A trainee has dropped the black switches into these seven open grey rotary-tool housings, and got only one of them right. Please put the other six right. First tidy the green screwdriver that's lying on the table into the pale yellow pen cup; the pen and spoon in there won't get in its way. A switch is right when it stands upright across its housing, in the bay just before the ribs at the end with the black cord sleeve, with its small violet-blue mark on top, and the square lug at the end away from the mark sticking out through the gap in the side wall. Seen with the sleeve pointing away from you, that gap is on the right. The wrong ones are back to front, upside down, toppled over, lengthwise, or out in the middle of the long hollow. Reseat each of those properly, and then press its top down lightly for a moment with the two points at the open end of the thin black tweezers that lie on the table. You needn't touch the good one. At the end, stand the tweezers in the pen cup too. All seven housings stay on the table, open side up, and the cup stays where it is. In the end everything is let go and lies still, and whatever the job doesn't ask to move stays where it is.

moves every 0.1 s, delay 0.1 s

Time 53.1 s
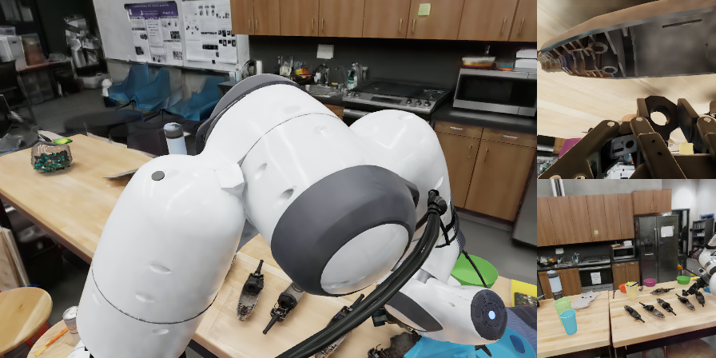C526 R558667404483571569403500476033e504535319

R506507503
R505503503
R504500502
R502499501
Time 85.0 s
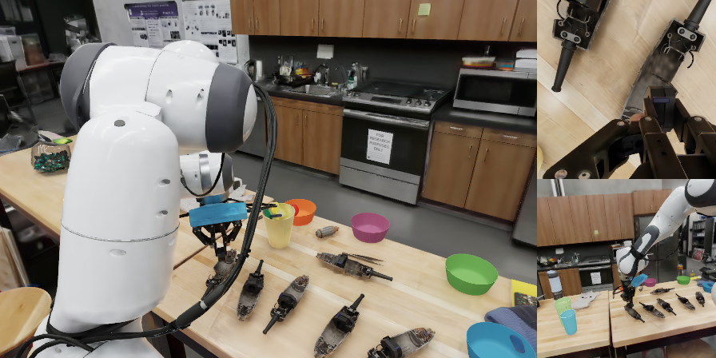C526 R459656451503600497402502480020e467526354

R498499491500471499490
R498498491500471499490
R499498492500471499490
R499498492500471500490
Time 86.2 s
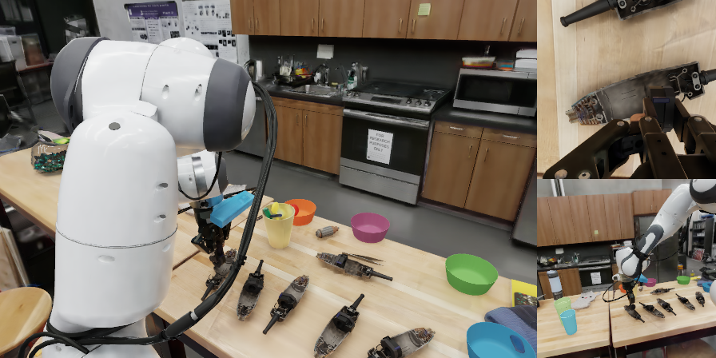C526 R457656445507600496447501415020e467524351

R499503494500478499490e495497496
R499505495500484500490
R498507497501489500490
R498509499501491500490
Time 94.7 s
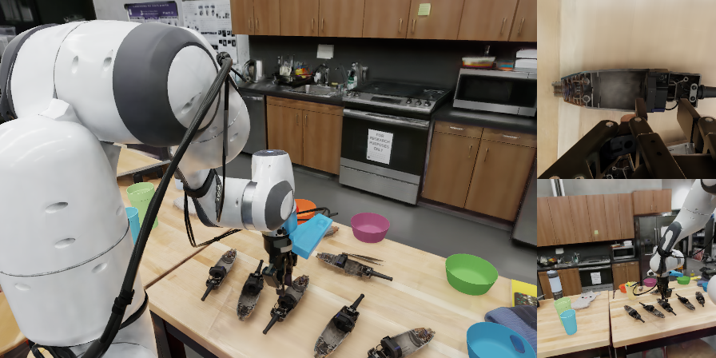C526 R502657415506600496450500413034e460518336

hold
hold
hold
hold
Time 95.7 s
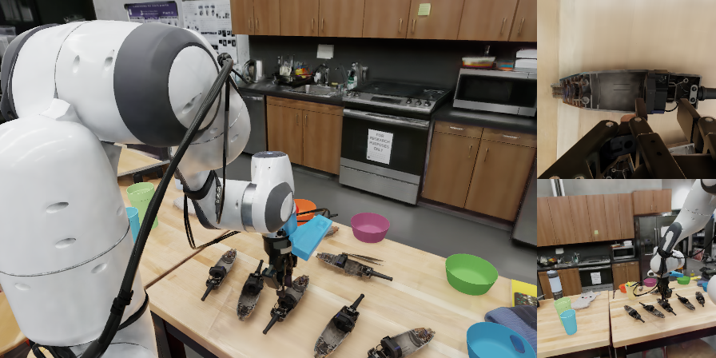C526 R502658415507600496450500413034e461518336

R500512500
R500512500500500502500
R501511500
R501511500
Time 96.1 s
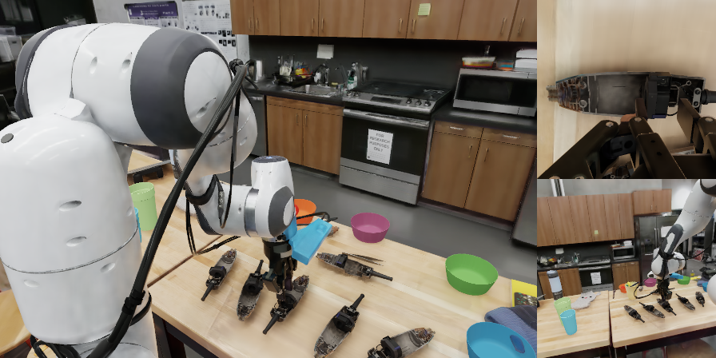C526 R501661415507600496450500413034e464518337

R502511501
R502511501
R502511501
R502508501
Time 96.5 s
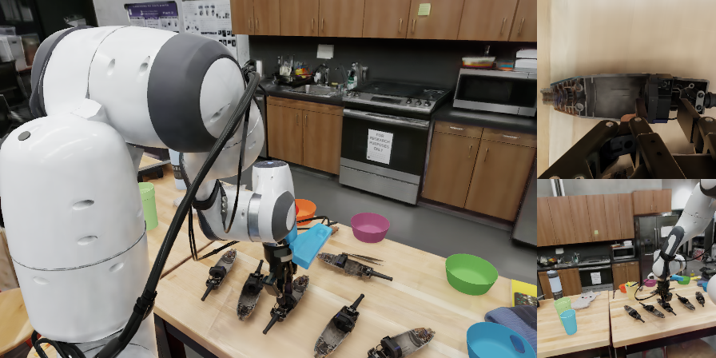C526 R501663415506600496451500413034e466519338

R502506501
R502503501
R502502501
R502501502
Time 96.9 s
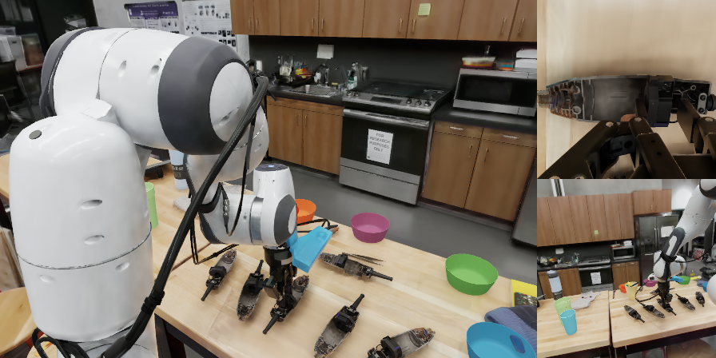C526 R501665414506600496450500413034e468520338

R502501501
R502501502
R501501502
R500501503
R499500502
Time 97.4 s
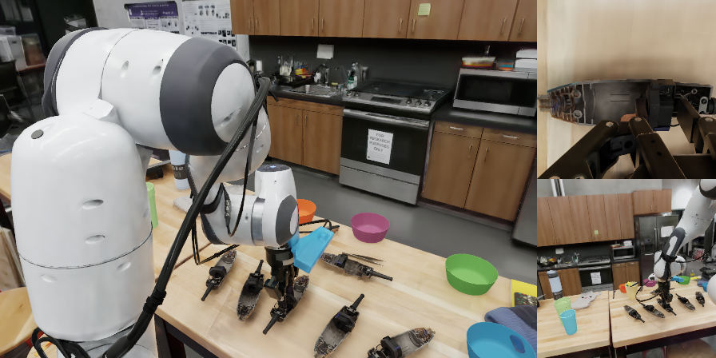C526 R502665414506600496450500413034e469520339

hold
hold
hold
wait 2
R500499499500500500466
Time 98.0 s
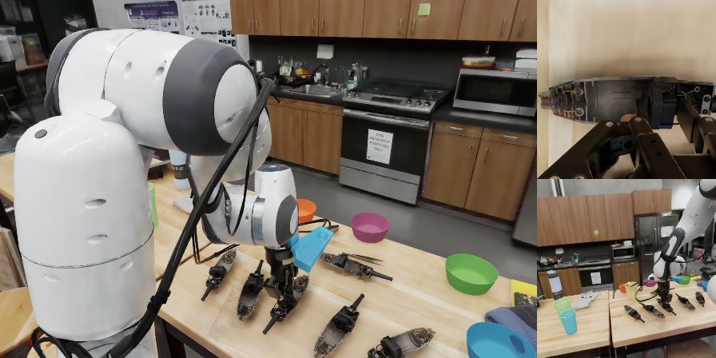C526 R502665415506600496450500413034e469520339

R500499499500500500466
R500499499500500500470
R500499499500500500479
R500495499500500500480
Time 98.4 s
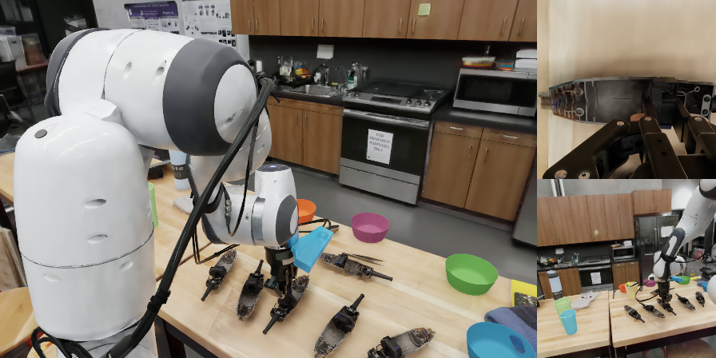C526 R502665415506600496450500413021e469520339

R500491499500500500480
R500478499
R500466499500501500490
R500466496499508499490
R500470493499515497490
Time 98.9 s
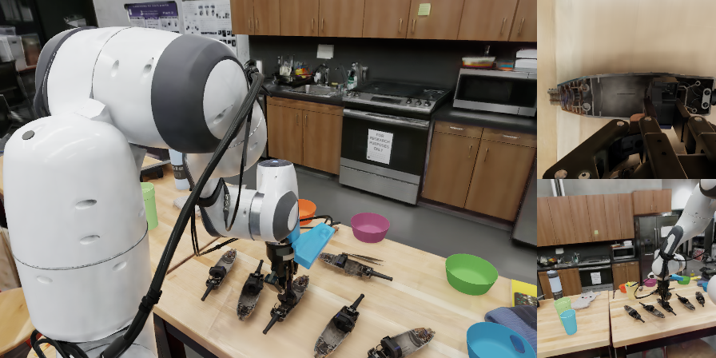C526 R502661416504600498448500415021e466519338

R500480492500533497490
R498489491501549497490
R497495491501560498490
R496497490502565498490
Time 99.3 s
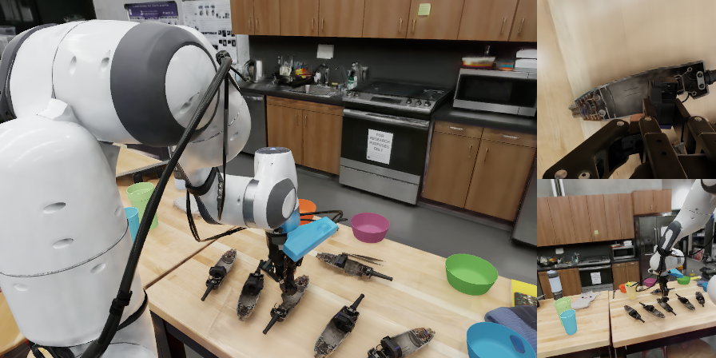C526 R503656417506600498422504438021e460517336

R496498490502567498490
R497498490502568498490
R497497490502568498490
R498497490502568498490
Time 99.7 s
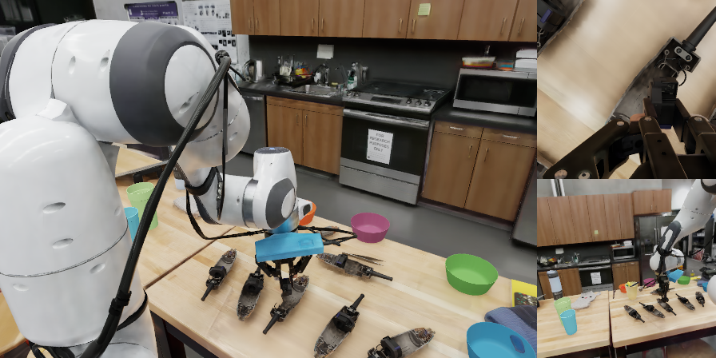C526 R503656417506600498400506502021e460517336

R498497490502569497490
R498497490502569497490
R498497490502569497490
R498497490502568497490
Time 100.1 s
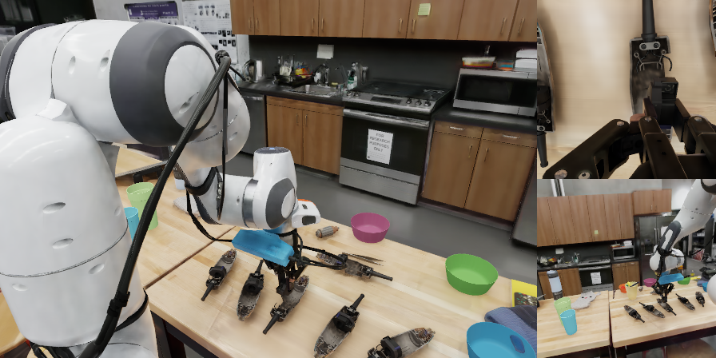C526 R502656417506600498426506567021e460517336

R498497489502568497490
R499498489502568497490
R499498489502568497490
R499498489502568497490
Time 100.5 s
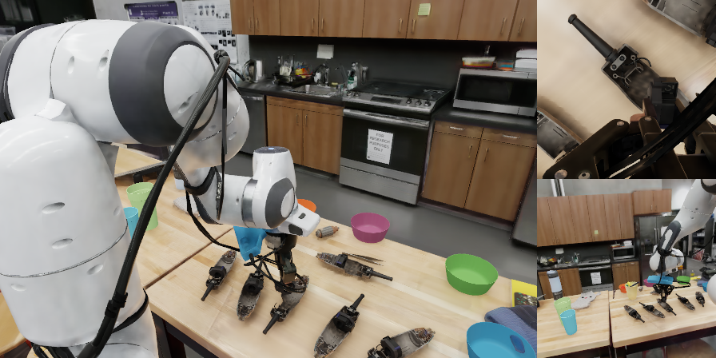C526 R502656418506600498487503599021e460517336

R499499488501555497490
R499501488499541497490
R499504488498525498490
R500507488498514498490
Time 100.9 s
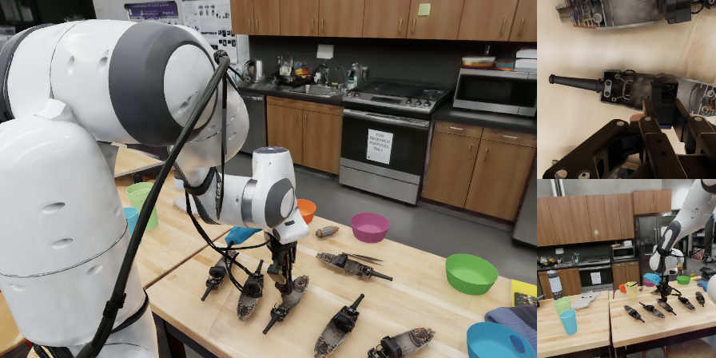C526 R502656417506600498541499591021e460517336

R500510488498508499490
R500512490498505499490
R499513493498504499490
R499513495
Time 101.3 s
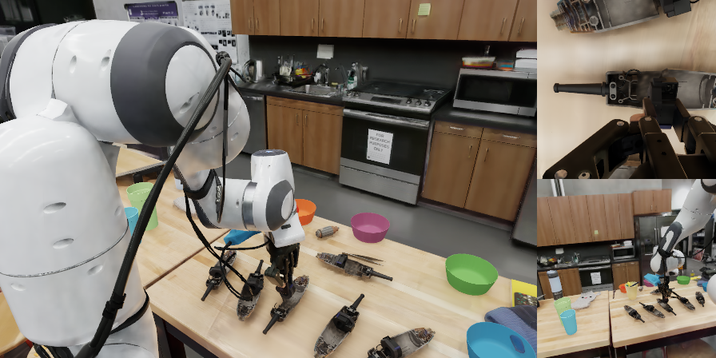C526 R503657416507600496549500587021e460518336

R498511496
R499508497
R500506498
R500504498
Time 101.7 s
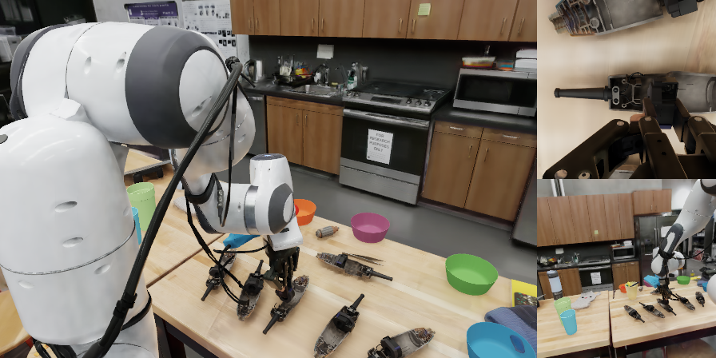C526 R502659415507600495551500586021e462518336

R500504498
R500503498
R499503498
R499502498
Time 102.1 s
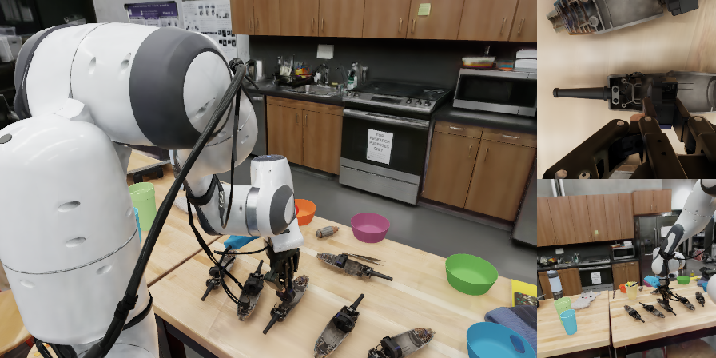C526 R502660415507600495551500586021e463518337

hold
hold
hold
hold
